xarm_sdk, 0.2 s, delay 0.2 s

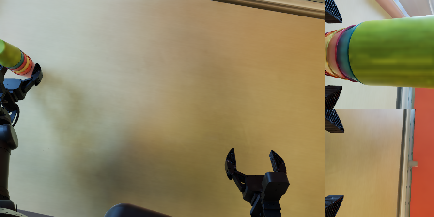R 271 -233 213, 81 10 -58, 13 -99 0, 105. L 443 565 73, 85 15 -50, 17 -99 -1, 105. Camera 184 13 1093, 18 3 -98, 17 -98 0
right.set_servo_cartesian([270.7, -232.5, 212.9, -180.0, -54.7, 7.1])
right.set_gripper_position(850)
left.set_servo_cartesian([442.6, 564.6, 73.0, -179.2, -59.7, 9.2])
left.set_gripper_position(850)

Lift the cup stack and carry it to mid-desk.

left.set_servo_cartesian([442.7, 564.5, 73.9, -179.1, -59.8, 9.0])
left.set_gripper_position(531)
